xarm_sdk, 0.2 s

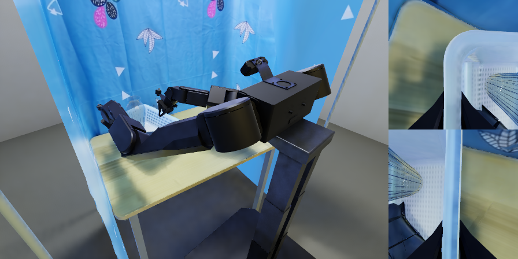R 636 30 123, 40 29 -87, 17 -95 -24, 17. L 675 279 122, 42 -17 -89, 16 -95 25, 16. Camera -283 568 739, 63 -53 -56, -65 -76 0
right.set_servo_cartesian([635.9, 30.0, 122.6, -164.5, -25.6, 3.4])
right.set_gripper_position(146)
left.set_servo_cartesian([675.0, 279.4, 121.7, 164.1, -21.6, 15.7])
left.set_gripper_position(140)

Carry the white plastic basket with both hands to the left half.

right.set_servo_cartesian([635.1, 43.2, 105.7, -164.6, -24.8, 3.7])
right.set_gripper_position(0)
left.set_servo_cartesian([675.1, 289.9, 102.7, 163.4, -20.4, 17.2])
left.set_gripper_position(0)
